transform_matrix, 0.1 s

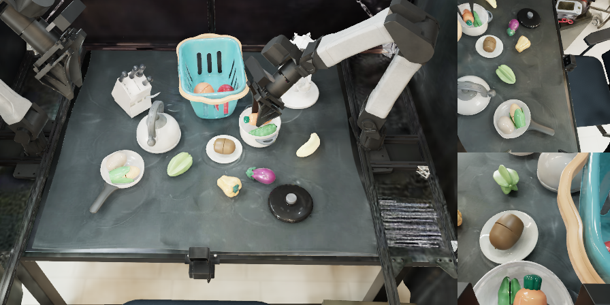R 56 -150 52, -28 69 -67, 95 30 -8, 30. L -78 271 310, -26 -64 -73, -96 10 25, 52. Camera -828 -54 1036, 62 -1 -79, -2 -100 0
right matrix: -0.143 0.950 -0.278 0.056 0.656 0.301 0.692 -0.150 0.741 -0.084 -0.666 0.052; gripper: 0.030
left matrix: 0.087 -0.962 -0.259 -0.078 -0.765 0.102 -0.636 0.271 0.638 0.253 -0.727 0.310; gripper: 0.052

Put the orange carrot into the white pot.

right matrix: -0.134 0.954 -0.267 0.057 0.671 0.285 0.684 -0.150 0.729 -0.088 -0.679 0.049; gripper: 0.024
left matrix: 0.088 -0.962 -0.258 -0.078 -0.765 0.100 -0.636 0.272 0.638 0.254 -0.727 0.310
